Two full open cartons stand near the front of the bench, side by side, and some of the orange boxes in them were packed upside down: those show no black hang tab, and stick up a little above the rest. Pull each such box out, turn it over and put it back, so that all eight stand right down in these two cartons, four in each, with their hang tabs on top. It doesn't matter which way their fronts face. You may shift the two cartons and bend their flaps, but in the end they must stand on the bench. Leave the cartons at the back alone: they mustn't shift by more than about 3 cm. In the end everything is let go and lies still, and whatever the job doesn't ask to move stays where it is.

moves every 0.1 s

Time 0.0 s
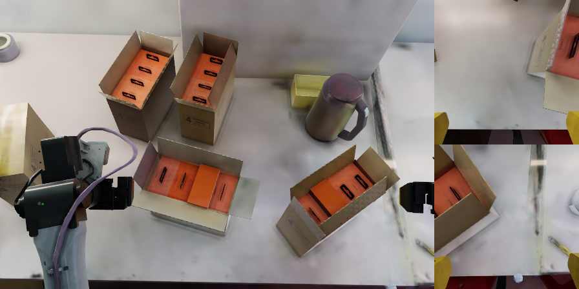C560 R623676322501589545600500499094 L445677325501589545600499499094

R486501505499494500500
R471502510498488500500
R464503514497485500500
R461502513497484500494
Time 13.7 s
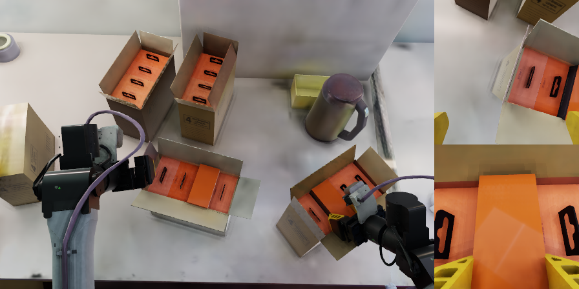C560 R583704323461569561584499555050 L457676335518584551597476505094

R500485499
R500482499
R500479500
R500472500
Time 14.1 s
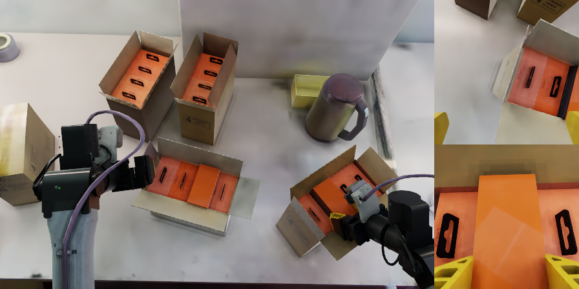C560 R583701323461569561584499555050 L457676335518584551597476505094

R500464501502500501490
R500459501
R500460501
R500462501 L513498509501499493500
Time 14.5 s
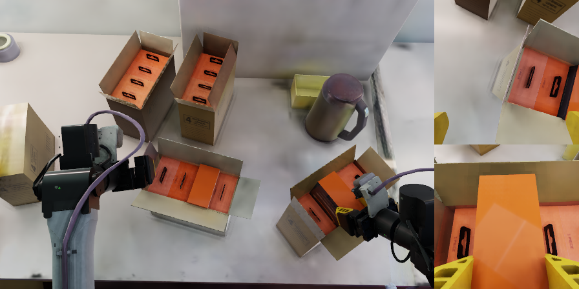C560 R584689322461568562584498555050 L457676335518584551597476505094

R500464501 L525496518502497485500
R500473501 L525496519502497485500
R500471501 L533495524502498481500
R500468501 L539494527502497477500
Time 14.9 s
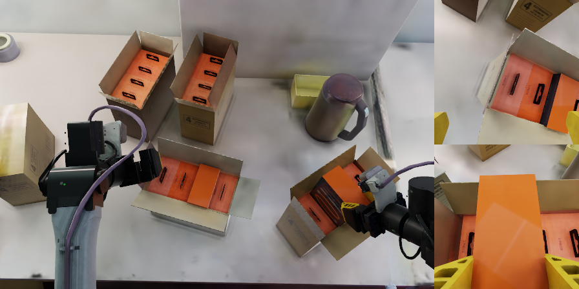C560 R584681322461569561584499555050 L463676339526581553593465508094

R500472502 L534494523502498481500
R500468500 L537492524501498478500
R500466500 L540492524500498476500
R500471502 L534494521500499480500
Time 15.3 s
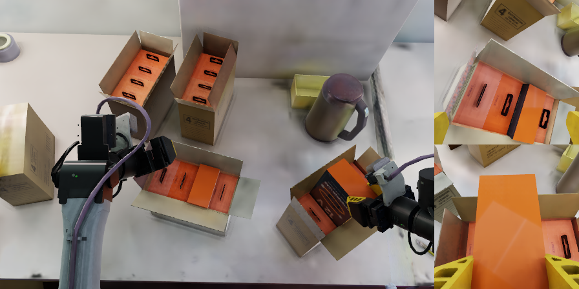C560 R583672323461568562584498555050 L472674344539574554585449510094

R500467500 L539492520499500478500
R501466499 L543490519498500476500
R503458497502500501490 L551489519496502473500
R506454492504500503490 L554489518494503471500
